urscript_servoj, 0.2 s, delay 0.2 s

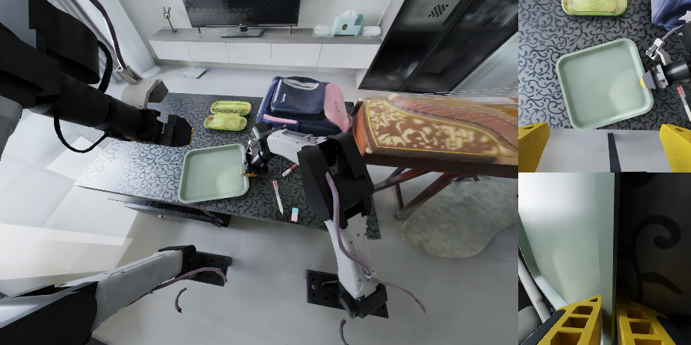R joints 33 136 102 -44 -37 22, 351 126 14, -20 61 -77, 20 -74 -64, 9. L joints 12 77 97 -83 7 12, 280 266 304, 48 -2 -88, -3 -100 1, 94. Camera 62 -8 551, 48 13 -87, 14 -99 -7
servoj([0.5833, 2.3696, 1.7732, -0.7630, -0.6515, 0.3814]) # right
rq_move(231) # right
servoj([0.2058, 1.3416, 1.6959, -1.4414, 0.1289, 0.2080]) # left
rq_move(0) # left

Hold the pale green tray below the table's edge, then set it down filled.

servoj([0.5601, 2.3120, 1.8050, -0.8710, -0.6416, 0.3516]) # right
rq_move(255) # right
